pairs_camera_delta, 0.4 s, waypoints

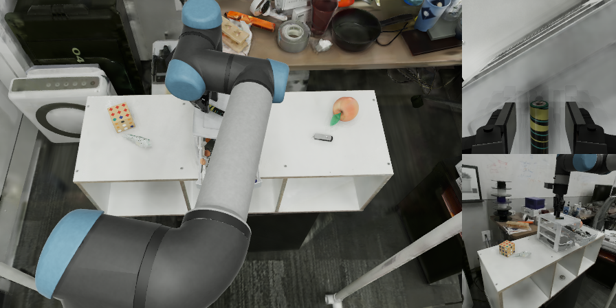R -54 -134 1024, 0 47 88, 49 -77 41, 34. Camera 1053, 0 -46 -89

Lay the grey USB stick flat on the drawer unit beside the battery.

position x=+86 y=-34 z=-66 rotation rx=+0.3 ry=-5.8 rz=-10.9 grip=-1
